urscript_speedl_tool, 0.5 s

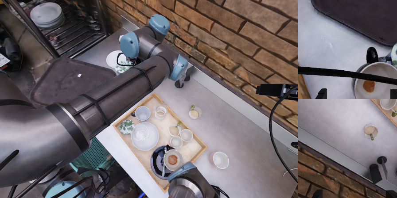R 351 343 170, 7 87 48, -99 1 13, 87. L -63 627 405, -33 94 -8, -24 0 97, 88. Camera 766, 0 92 40, 100 0 0

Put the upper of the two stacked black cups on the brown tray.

speedl(in_tool([0.000, 0.000, 0.000, 0.00, 0.00, 0.00]), a=5) # right
rq_move(1) # right
speedl(in_tool([0.002, -0.001, 0.024, 0.00, 0.00, -0.01]), a=5) # left
rq_move(0) # left
